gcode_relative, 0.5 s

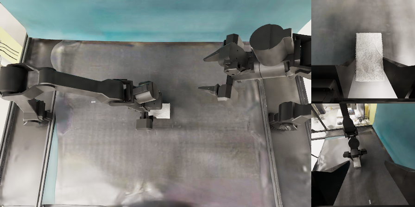R 74 -129 288, 17 76 -63, 98 -21 0, 86. L 40 21 21, 0 -48 -87, -100 1 -1, 51. Camera -170 -4 791, 29 2 -96, 2 -100 -2

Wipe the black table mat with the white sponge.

T2 G91 G1 X-28.8 Y0.4 Z-0.3 A0.0 B0.0 C0.0 S44.0
